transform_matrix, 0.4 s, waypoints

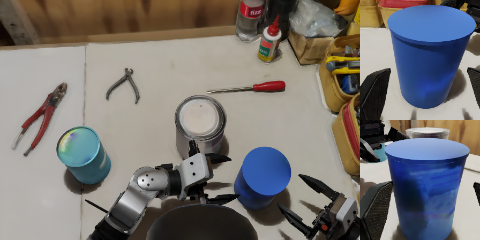R 213 -192 118, 66 75 0, 75 -66 -1, 71. L 244 -74 121, 16 -95 -26, -99 -17 0, 70. Camera 7 24 864, 44 0 -90, 0 -100 -1
right matrix: 0.010 0.754 0.657 0.213 -0.009 -0.657 0.754 -0.192 1.000 -0.014 0.000 0.118; gripper: 0.071
left matrix: 0.045 -0.986 0.163 0.244 -0.255 -0.169 -0.952 -0.074 0.966 0.002 -0.259 0.121; gripper: 0.070

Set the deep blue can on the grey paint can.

right matrix: 0.014 0.762 0.647 0.227 -0.007 -0.647 0.763 -0.170 1.000 -0.015 -0.004 0.090; gripper: 0.070
left matrix: 0.052 -0.985 0.162 0.247 -0.260 -0.170 -0.951 -0.098 0.964 0.007 -0.265 0.093
